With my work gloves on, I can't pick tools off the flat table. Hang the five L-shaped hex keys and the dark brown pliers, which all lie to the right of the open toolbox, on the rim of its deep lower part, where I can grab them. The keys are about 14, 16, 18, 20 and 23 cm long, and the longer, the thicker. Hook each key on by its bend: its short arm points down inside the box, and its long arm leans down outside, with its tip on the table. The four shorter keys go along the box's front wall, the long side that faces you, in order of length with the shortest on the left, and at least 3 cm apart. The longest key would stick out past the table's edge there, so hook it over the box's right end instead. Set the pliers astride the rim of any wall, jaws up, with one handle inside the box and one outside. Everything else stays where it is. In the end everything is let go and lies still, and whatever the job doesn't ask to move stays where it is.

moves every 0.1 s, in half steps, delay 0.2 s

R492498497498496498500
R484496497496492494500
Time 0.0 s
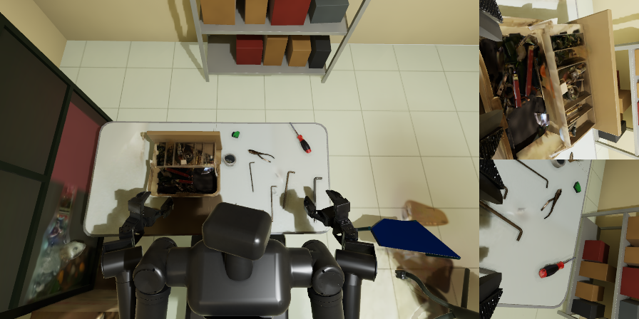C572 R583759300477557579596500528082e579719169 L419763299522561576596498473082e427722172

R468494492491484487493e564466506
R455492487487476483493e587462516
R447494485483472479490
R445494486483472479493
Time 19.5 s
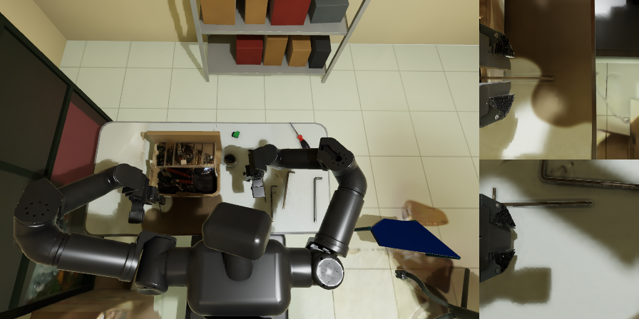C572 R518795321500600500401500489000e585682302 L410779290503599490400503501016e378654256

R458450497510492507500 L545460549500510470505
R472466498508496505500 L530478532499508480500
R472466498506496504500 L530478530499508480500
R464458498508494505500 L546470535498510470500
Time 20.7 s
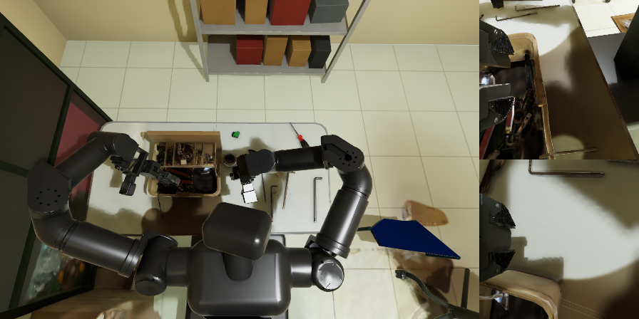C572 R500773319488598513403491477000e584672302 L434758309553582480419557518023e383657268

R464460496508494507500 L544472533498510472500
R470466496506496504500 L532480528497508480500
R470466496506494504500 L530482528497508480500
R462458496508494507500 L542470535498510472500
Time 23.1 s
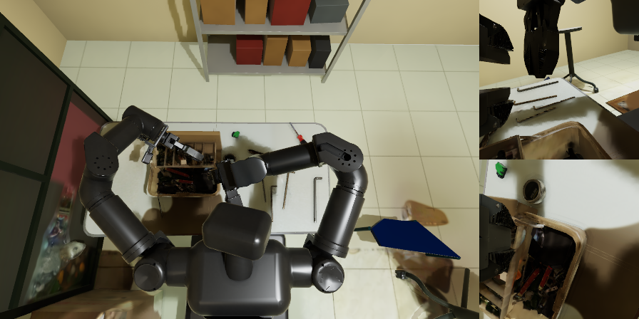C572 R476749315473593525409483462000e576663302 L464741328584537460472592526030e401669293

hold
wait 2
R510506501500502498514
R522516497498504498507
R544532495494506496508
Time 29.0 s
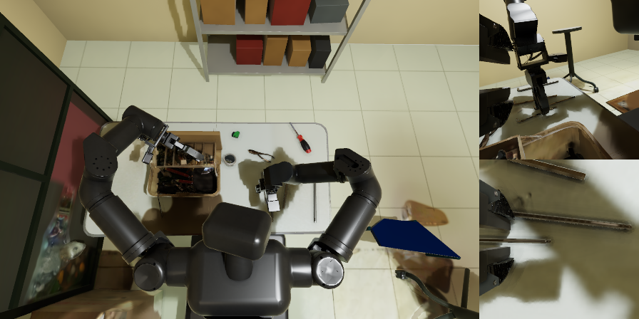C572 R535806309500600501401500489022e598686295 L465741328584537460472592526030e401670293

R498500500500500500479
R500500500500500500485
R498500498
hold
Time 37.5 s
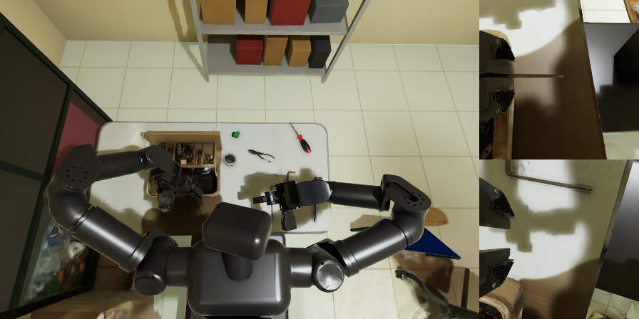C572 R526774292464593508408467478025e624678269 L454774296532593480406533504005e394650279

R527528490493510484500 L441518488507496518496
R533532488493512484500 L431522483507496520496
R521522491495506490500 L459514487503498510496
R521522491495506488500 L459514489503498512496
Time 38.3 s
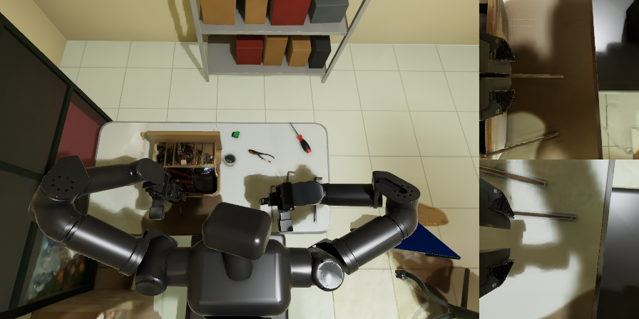C572 R536783290484599505402485491025e621680273 L433781292511599488401512502005e388649271

R520522493495508488506 L471510490501498508496
R518520493495506490500 L476508492502498506496
R514516493497504492500 L480506493502500506496
R514512495499504492500 L484506493
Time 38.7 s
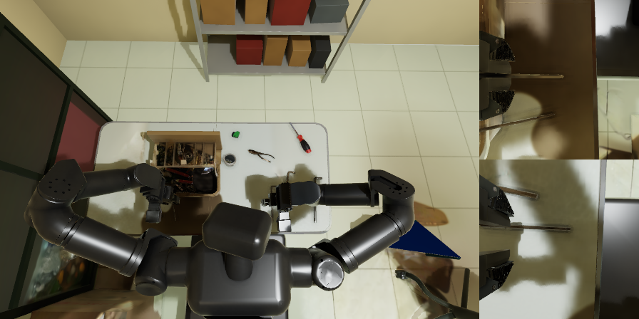C572 R540787289492600503400492496030e619682275 L425783290505599490400505501005e387649269

R510510493498504494500 L486506495500500504496e491508491
R506508494 L490504497e491508491
R506508494496502496500 L496502498
R508508495496502496500 L496502500
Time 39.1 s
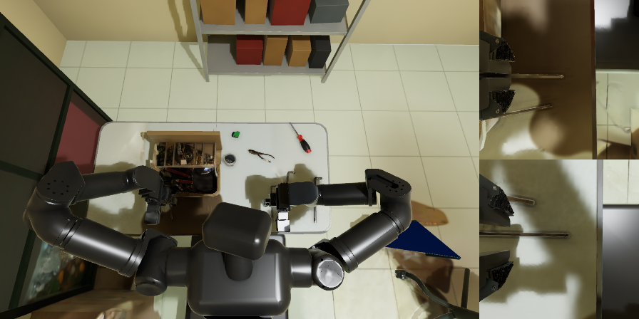C572 R542789289496600502400496499031e618682276 L422784289501600490400501501005e386650268

R510508497498502496500 L494502500502498502496
R510508497498502496500 L494502500
R506506496
R504504496
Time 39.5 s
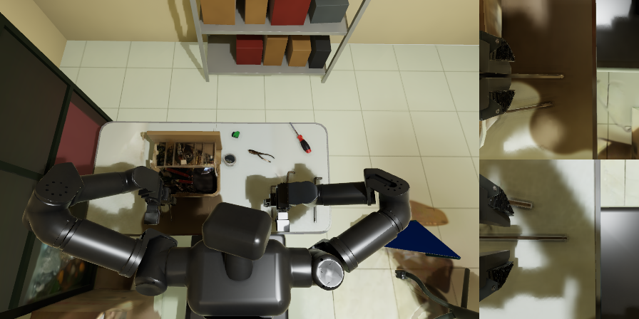C572 R543790288499600501400499501031e618683277 L422784289501600491400501500005e385650267

R502502496
R502502496
R502502496
R502502496
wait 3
R500510498 L500502500
R498520498
R498542498500500500495 L500506498
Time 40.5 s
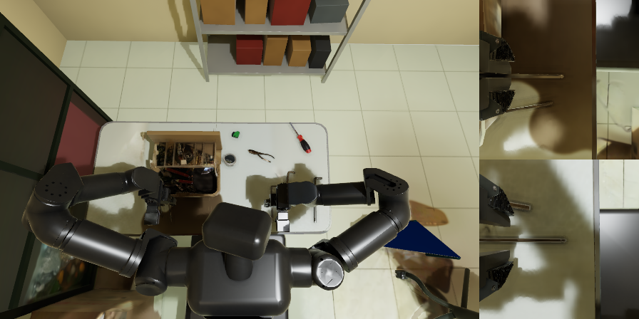C572 R544791288500600501400500501031e617683278 L421784289500600491400500500005e385650267

R498560498500500500495 L500510500
R500556496498500498493 L502514500
R500546496498500498495 L500516502
R500528500 L498516502
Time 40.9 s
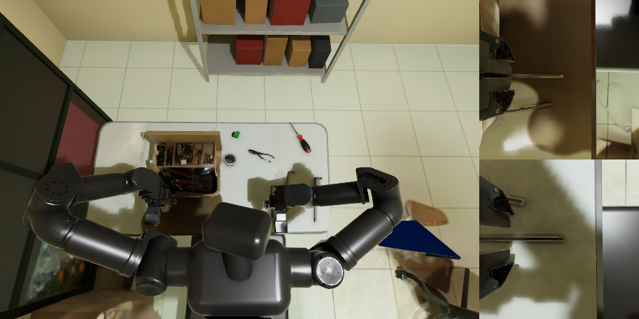C572 R543800288500600501400500501027e615687280 L422786289501600491400501500005e385651268

R502516500 L500516500
R500510502 L500514500
R500510502 L500514502
R500506500 L500510502
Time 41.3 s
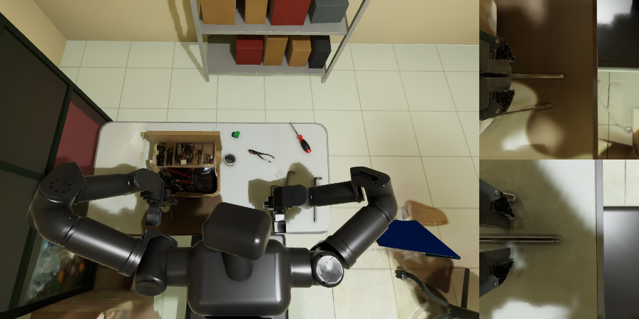C572 R543805287501600500400501501024e613690282 L422789289500600491400500500005e385653269

L500506502
R498502502502500502477 L500504502500500500514
R498500502502500502477 L500502502500500500514
R500500500500500500485 L500502502500500500512
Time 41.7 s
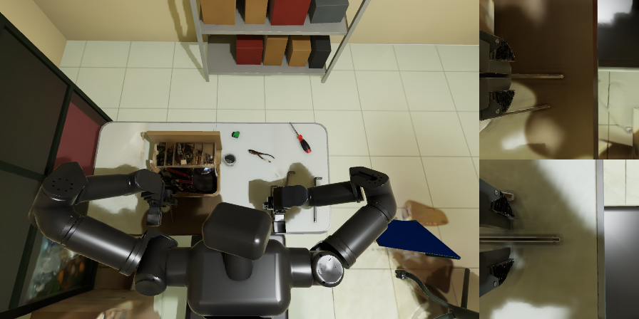C572 R543806287500600500400500501020e612691283 L422790289500600491400500500005e385655270

R502500500500500500495 L500500502500500500505
R500500500500500500495
R500500500500500500495
hold
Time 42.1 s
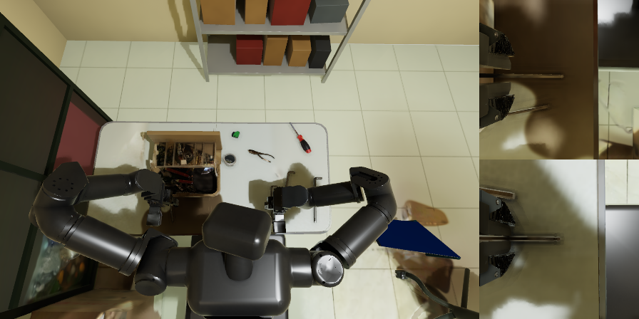C572 R543806288500600501400500501007e613690282 L422791289500600491400500500017e385655270

hold
R500486500 L500486500
R500472500 L500472500
R494446502502500502495 L506442502500502498500
R488424505504500504495 L512420505498502496500
R465428510507498514495 L539422519497508486500
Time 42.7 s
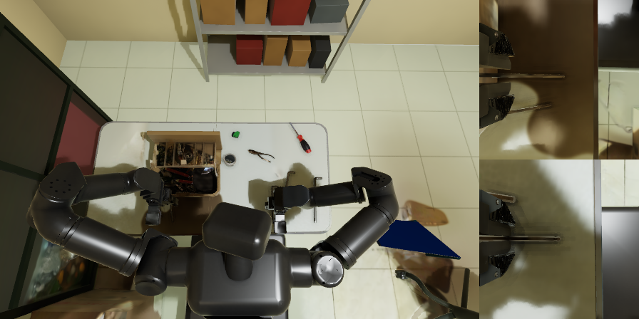C572 R544803287501600500400501501007e614689281 L422786289501600491400501500017e385652269

R447440513511496521495 L562436526495512480500
R445454510513494521495 L566456530493512480506
R445462510513496521495 L564470528493514480506e510510527
R449466509511496521495 L565476522493514478505e510516531
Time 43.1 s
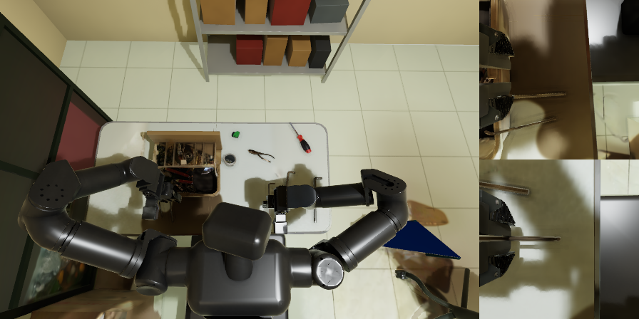C572 R537790288491600504400491499007e618684277 L431772292511598487401512505018e388644267

R449466509511496521495 L567476522493512478505
R449466509511496521495 L565476524491512479500
R449466509511496521495 L565476522491512479500
R449468509511498521495 L563478522493512480500
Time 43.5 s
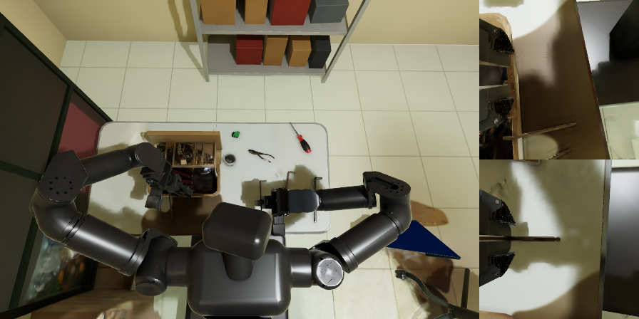C572 R526783290476597512403477495007e619684276 L445766297525595480405528513024e391646273

R449468509511498521495 L563478522493512480500
R450466505509496521495 L563478522491512479500
R449466507509496519495 L565476522491514479500
R449466509511496519495 L565478522493514480500
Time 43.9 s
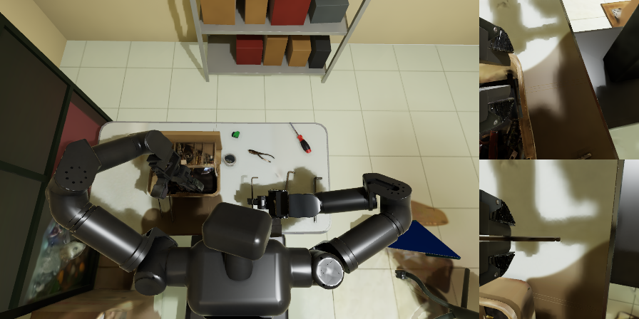C572 R516777291462591518407463491007e619685275 L458761301538588472412544519025e397648281

R447466507511496521495 L565478522493512480500e528532538
R450468505509496521495 L565480520493512480506e528536538
R454470505509496519495 L563484518493512480506
R460474503509498515495 L553488513493510484505
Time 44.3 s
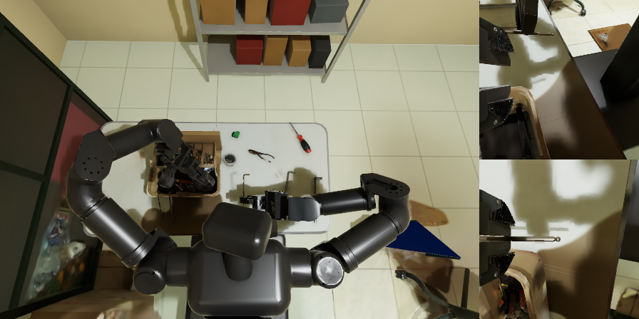C572 R506771293450583523414452486007e619686276 L471756306548580463422558524026e404653289

R468478502507498512495 L541490511495508488500
R474482500503498510495 L534496504497506492500
R480486503503498508495 L528500502496504494500
R484488503504498506495 L522502499496504494500
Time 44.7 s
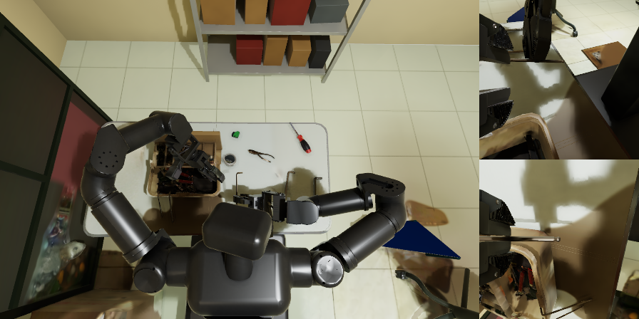C572 R499767294442577526419444482007e618688277 L482753309554572457431567526031e409658295

R488490501504498504495 L518502499
R488490503504500504495 L514502499498502496500
R490492501 L512502501
R490492499502498504495 L510502501
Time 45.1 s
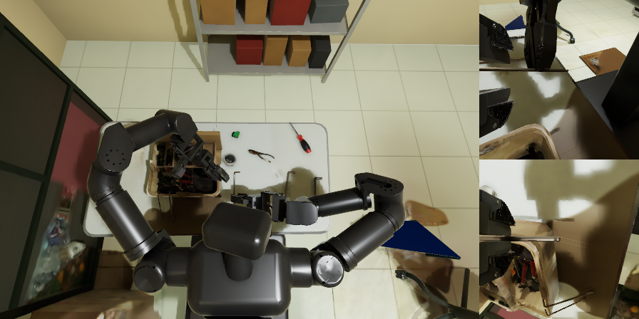C572 R497765294439574527421442480007e617689277 L486753309556569454434570526031e412660298

R490492501 L510500499500502498500
R494494502 L508502501
R496494502 L506504500
R496494502502500502495 L506504498498502498500
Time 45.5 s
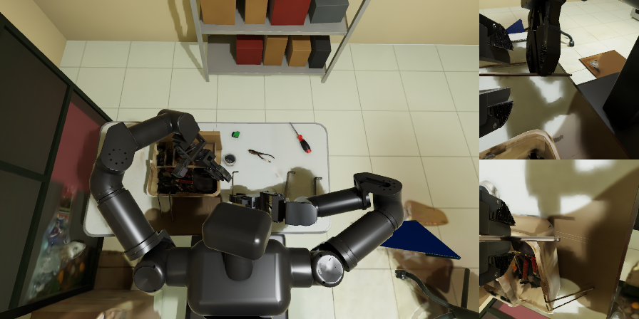C572 R495764294437573527422441479007e617689278 L488753309557568454435572527031e413661298

R496496504e504508494 L504502498
R498496502
hold
R500498504
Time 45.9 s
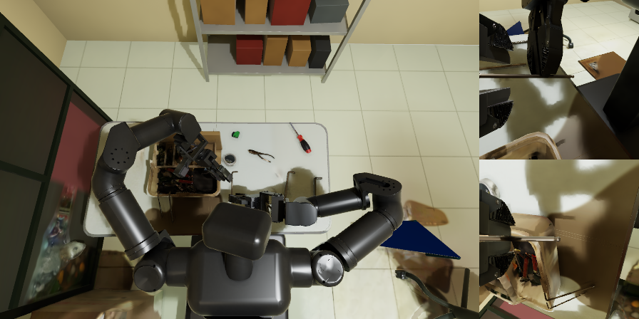C572 R494764294437572527423440479007e617690278 L490753309557567453437573527031e414662299

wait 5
L504506496
L510510493
L521522481
L528534472
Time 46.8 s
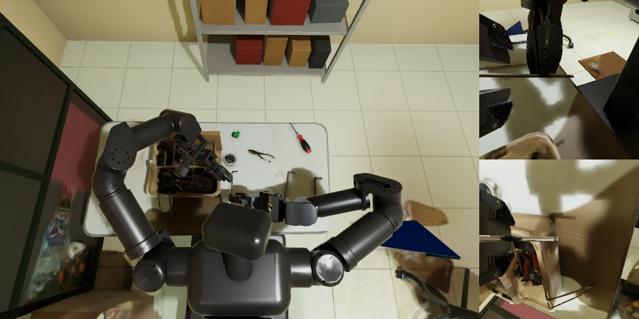C572 R494763294436572527423440479007e617690277 L490754309557567453437573527031e414663299

L524532471500500500493
L520526475500500500493
L513514485500500500493
L505508492
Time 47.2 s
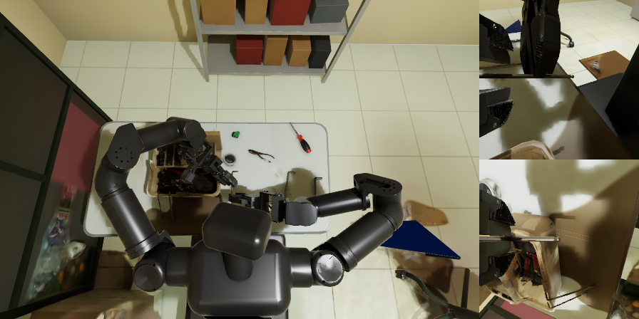C572 R494763294436572527423440479007e617690277 L495759305557568454437572527029e415664300

L500502498500500500475
L500502498500500500476
L500502498500500500485
L500500498498500500495
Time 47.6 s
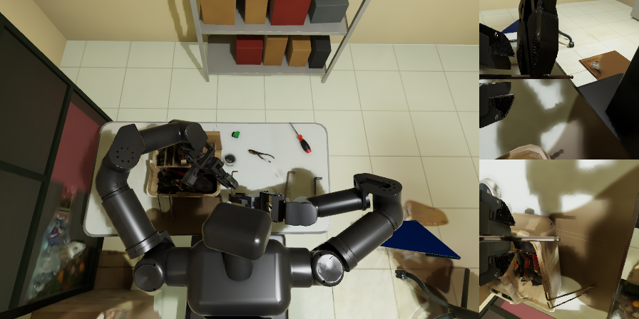C572 R494763294436572527423440479007e617690277 L496761303557568454437572527011e415665300

L500500498500500500495
L500500498500500500495
R500498500500500502516
R500498500500500502516
R500500500500500500512
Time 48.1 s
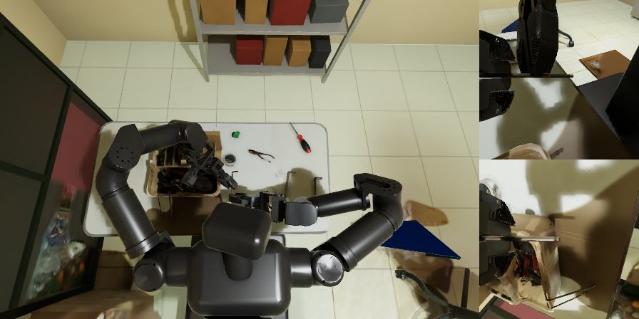C572 R494763294436572527423440479007e617690277 L496761303557568454437572527006e415665300

R500502498500500500505
hold
hold
hold
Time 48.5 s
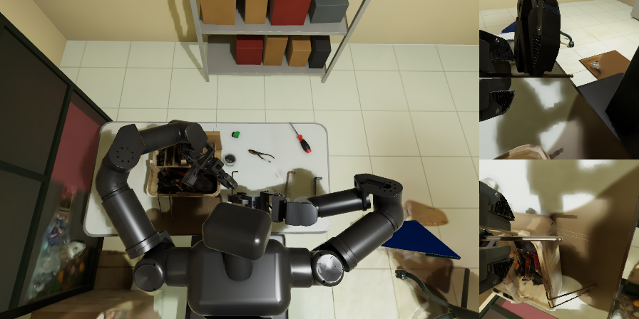C572 R494763294436572528423440478020e617690277 L496761303557568453437572527006e415665300

hold
R508490495
R516480493
R539472490498502496500 L490504497502498504495
R557468490496502494500 L478508495503496508495
R538478494 L484504497502496504495
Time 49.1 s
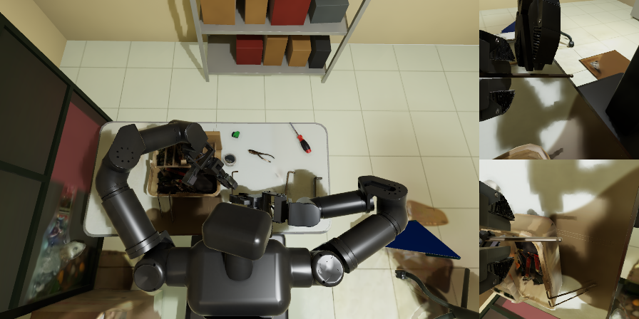C572 R497761293437572527423440479020e620688273 L496761303557568454436572527006e415665300

R538502506497504492500 L470510494503492510495
R553522509491508483500 L451520489507488518495
R559524518491508483500 L447518487507490518495
R557526520491508483505 L449516489505490516495
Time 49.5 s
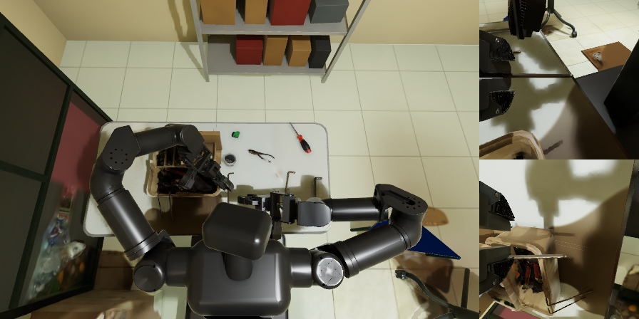C572 R507759292442577526419444484020e626684264 L490764301553574458430566526006e411662298

R561532522491510481505 L445518488507488518495
R563536522489510481500 L441520486507486520495
R541522515493506488500 L465510490503492512495
R541522517495506488500 L464512492505492512495
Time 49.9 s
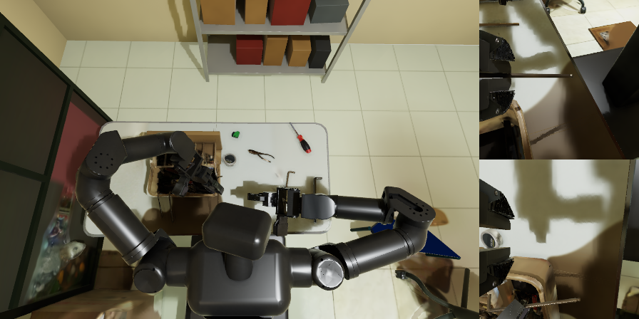C572 R519766295453586522412454493024e628683261 L479768299545582465419554523006e404658292

R553530515491508483500 L450518491509490519495
R565536520489510481500 L441520484507488520495
R541522515493506488500 L465510490503492510495e473500476
R541522515493506488500 L465512490503492510495e471504476
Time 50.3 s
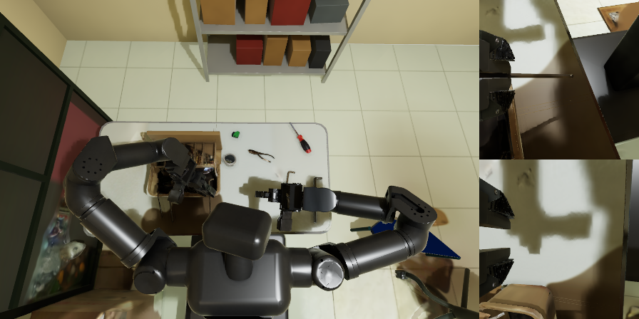C572 R529772298464591519407463500024e628682260 L469771296536589472412542520006e399656287

R553530515491508483500 L451518489507488518495
R565536520489510481500 L443520484507486520495
R539522513493506488500 L467512490505492510495
R539522515495506488505 L464512492505492512495
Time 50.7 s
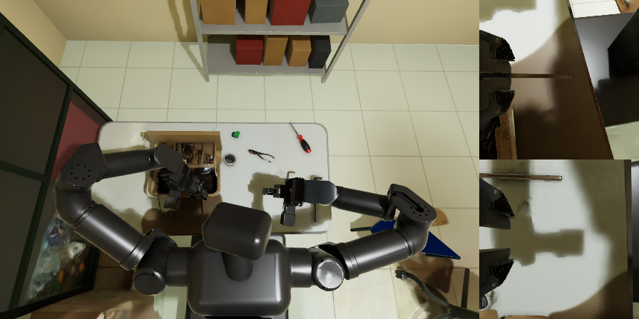C572 R539777300475596514404474508024e628682261 L459775294527594478406531515006e394655282

R553530515491506483505 L451518489507490518495
R563536518489508481500 L445520484507488518495
R539522513493506488500 L465512490503492512495
R533518510493506490500 L468510492503494510495
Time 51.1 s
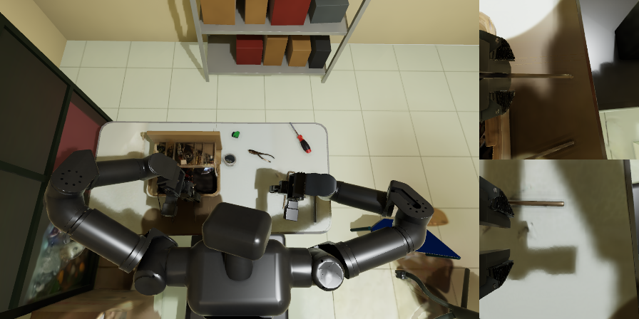C572 R549783303486599509402484514028e626681263 L450778292518597484402520510006e390654277

R534520508493504490500 L464514494505492512495
R535520510495504490500 L465514490505492512495
R528516506495504492500 L471510490503494510495
R522514503494504494500 L478508493503494508495
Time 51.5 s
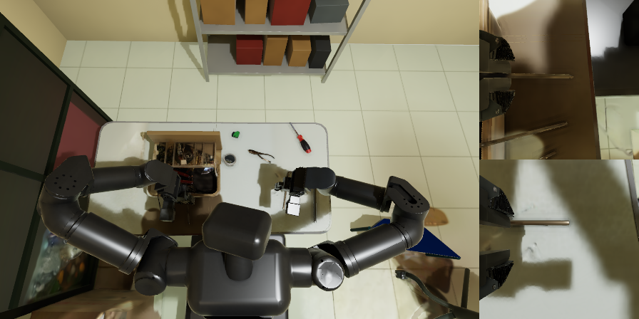C572 R556787305494600505402493518029e625681266 L443781290510599488401510505006e387655274

R516510503496502496500 L484506497502496506495e489510489
R512508501 L488504497502498504495
R508506501498500496500 L490504497502498504495
R508504501 L490504497
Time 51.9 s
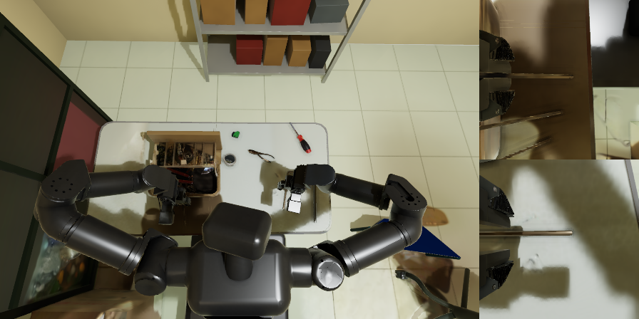C572 R560789306497600502402497521029e624681267 L438782289504599490400504502006e385656272

R506502500 L490504499502498502495
R508504501498502498500 L490504499502496504495
R508504501 L490504497
R506504502 L492504497502498502495
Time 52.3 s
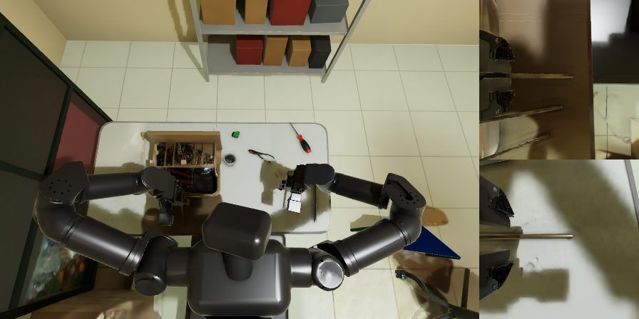C572 R561790306499600501402499521029e624681268 L436783288502600491400502501006e384656271

L496502500
hold
hold
hold
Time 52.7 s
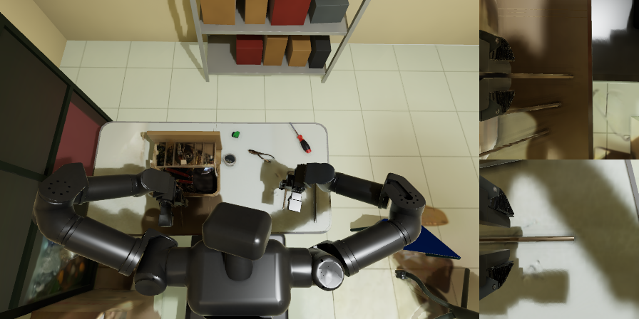C572 R562791307500600501402500522029e624682268 L435784288501600491400501500006e384657270

R500510498 L500502502
R500520498 L500502500
R500542498500498498500 L500508500
R500558498 L500512500
R502556494 L500514500
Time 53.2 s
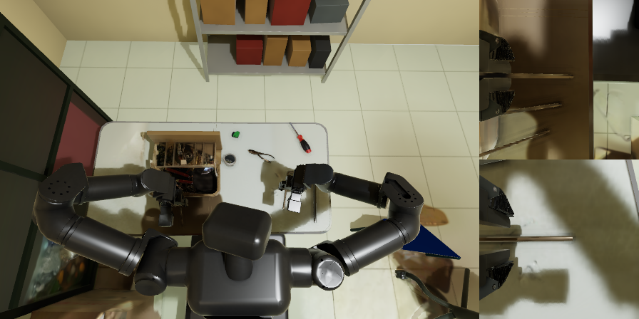C572 R562794307500600501402500521029e623683269 L435784288501600492400501500006e384657270

R504546496 L500514502
R502528500500500500496 L500516502
R502516500 L500516500
R502510502 L500516500
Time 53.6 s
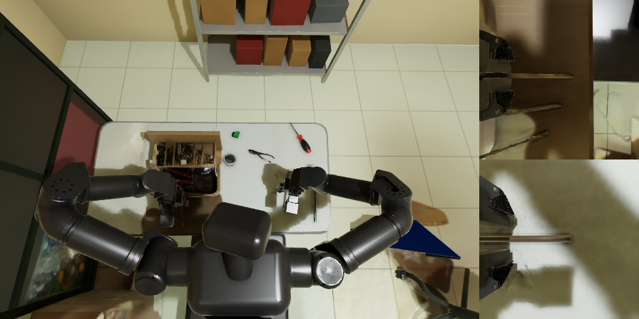C572 R562803306500600500402500520029e620686273 L435787288500600491400500500006e384658271

R500508502 L500514502
R500504502 L500510502
R500502502 L500506502
R502502502500500500475 L500504502500500500514
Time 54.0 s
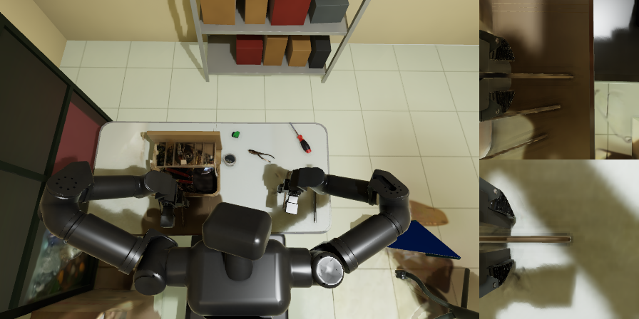C572 R562805306500600500402500520026e620687274 L435789287500600491400500500006e385660273

R502502502500500500475 L500502502500500500514
R500500500500500500483 L500502502500500500511
R500500500500500500492 L500502502500500500505
R500500500500500500492
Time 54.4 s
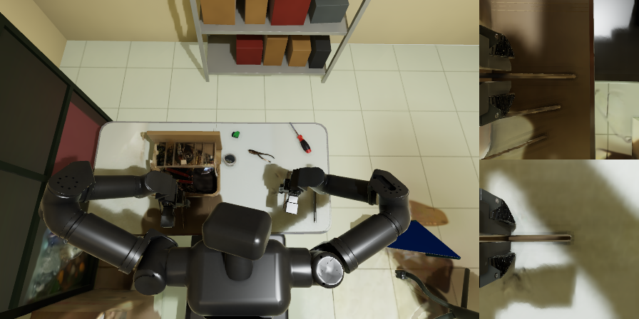C572 R562806306500600500402500520009e620687274 L435790287500600491400500500015e385660273

R500500500500500500492
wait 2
R500486500 L500486500
R500472500 L500470500
R492446501502498502492 L504442502500502498500
R484426503504498504492 L510420505498502496500
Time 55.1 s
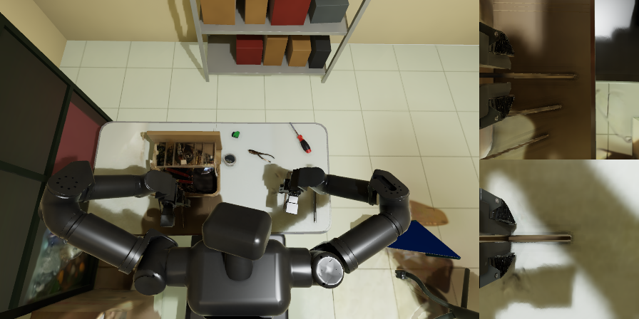C572 R562805306500600500402500520009e620686273 L435788288500600491400500500018e385659273

R454428501509494513492 L531422518497506486500
R430440495515492519492 L550434529495512478500e503482490
R425454489513490521492 L552454533495512478506
R429462489513490521492 L552470531497510478506
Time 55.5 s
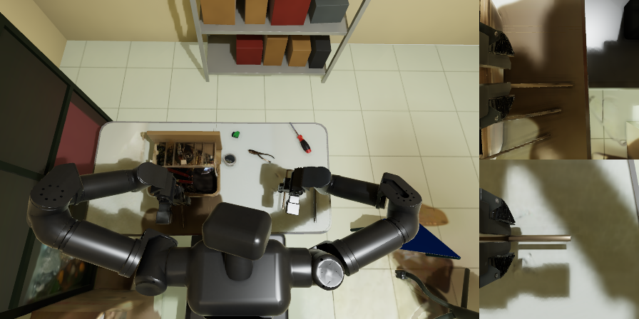C572 R556792305495600503402495517009e623683269 L440774289507599488400508504018e384652268

R432464494513492519492 L549476523495512480505
R458478493507496512492 L529486514497508488500
R456478493507496512492 L529486514497506488500
R444472494511494515492 L543480515493510482500
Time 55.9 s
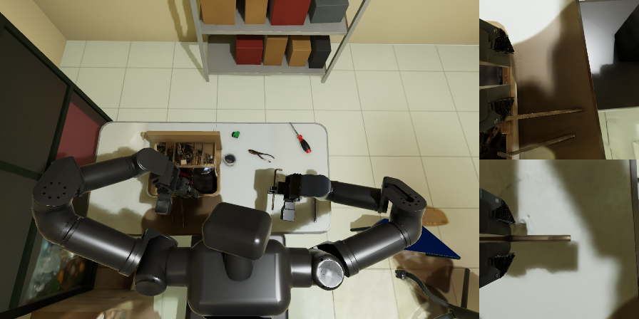C572 R543785302481598511402480510009e625683267 L450768295521596484403523511023e387652271

R431466487513490519492 L551476523493512480500
R456480491507494512492 L529486516497508488500
R456480491505496512492 L529486516497508488500
R442472494511494517492 L543480517495510482500
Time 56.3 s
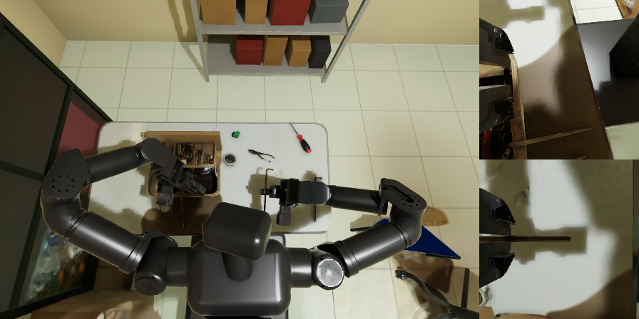C572 R532781301471594516405470504009e625683266 L458764298532592479408535516024e390653276

R429466487513490519492 L549476523495510480500
R456480491505494510492 L529486514497506488500
R456478491505494512492 L529488514497508488506
R442472494511494517492 L541480517493510482506
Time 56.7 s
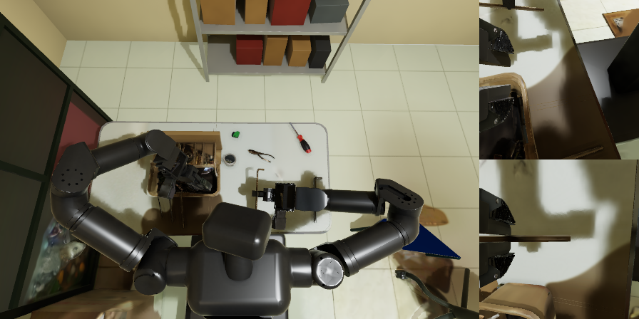C572 R522776299461590520408461497009e624685268 L466760302541587474414547520024e394654281

R431468487513492519492 L549476523493512480505
R457480489507494512492 L529488514497508488500
R461480489505494510492 L531492512497506488500
R452476495509494513492 L537488510495508486500
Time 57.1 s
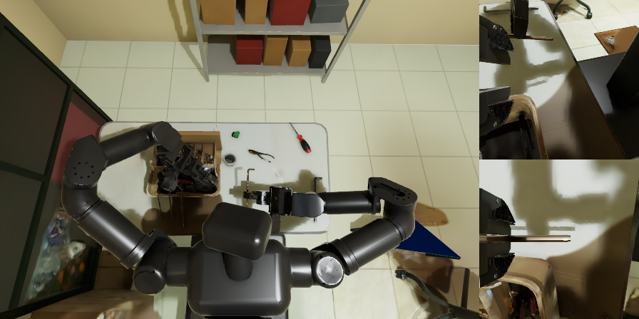C572 R511772297451584524413452490009e622686271 L474756305550580468422558523029e398657287

R448474491509494515492 L537488512497508486500
R460480491505496512492 L531492510497506488500
R472484494503496508492 L522496507497506492500
R476486498504496506492 L520500503498504494500
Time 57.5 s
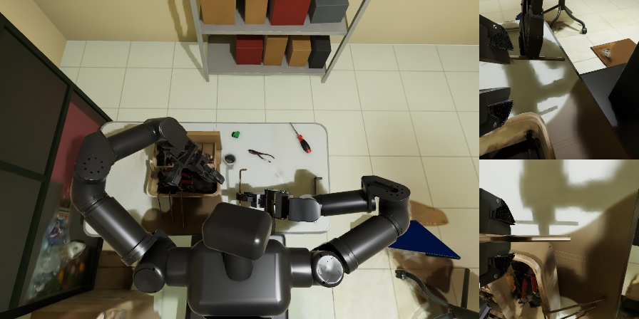C572 R502768296443578526418445484009e620688274 L481753308556574463429566525030e402660291

R478488499504498506492 L520500501498504494500
R482488499504498506492 L516502499
R484490497 L514502499498502498500
R486492499504498504492 L512502499498502496500
